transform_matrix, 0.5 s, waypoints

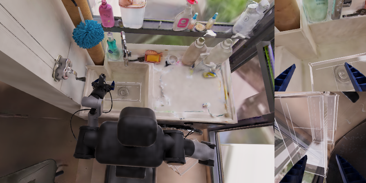R -48 -441 -273, -14 -30 -94, 76 58 -30, 60. L 433 222 81, 79 -11 -61, -14 -99 -1, 102. Camera -2 -22 1209, 31 0 -95, 6 -100 2
right matrix: -0.632 0.762 -0.139 -0.048 0.760 0.576 -0.302 -0.441 -0.150 -0.296 -0.943 -0.273; gripper: 0.060
left matrix: 0.601 -0.142 0.787 0.433 -0.092 -0.990 -0.108 0.222 0.794 -0.007 -0.608 0.081; gripper: 0.102

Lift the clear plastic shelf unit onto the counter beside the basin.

right matrix: -0.658 0.747 -0.096 -0.027 0.725 0.595 -0.347 -0.480 -0.202 -0.298 -0.933 -0.346; gripper: 0.061
